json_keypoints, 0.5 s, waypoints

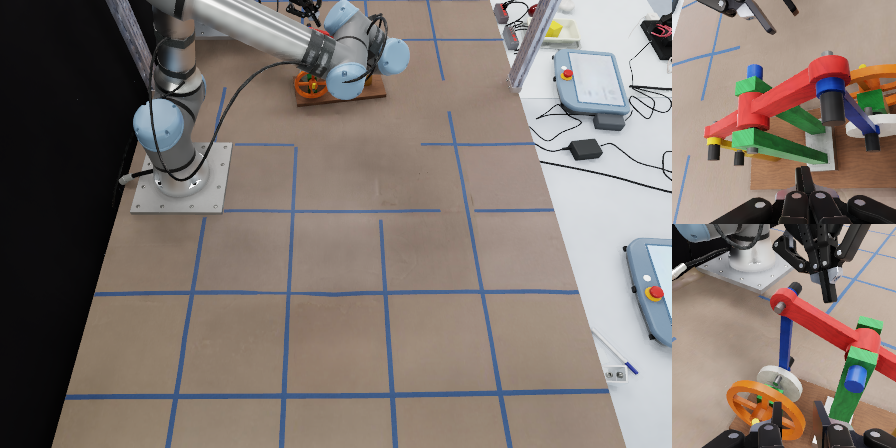R 429 -111 197, -44 69 -58, 84 54 0, 26. L 382 49 201, 50 -43 -75, -86 -12 -50, 0. Camera 426 -1138 1018, 0 51 -86, 100 -1 0
{"right": {"points": [481.5, -193.7, 266.0, 409.6, -123.1, 196.9, 448.6, -98.4, 197.0]}, "left": {"points": [322.5, 100.9, 291.2, 373.6, 47.7, 196.0, 390.8, 50.1, 206.0]}}

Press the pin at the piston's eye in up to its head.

{"right": {"points": [482.0, -194.0, 266.2, 410.2, -123.4, 197.0, 448.9, -98.9, 197.1]}, "left": {"points": [450.8, 110.7, 209.7, 502.2, 57.5, 114.6, 519.3, 59.9, 124.6]}}
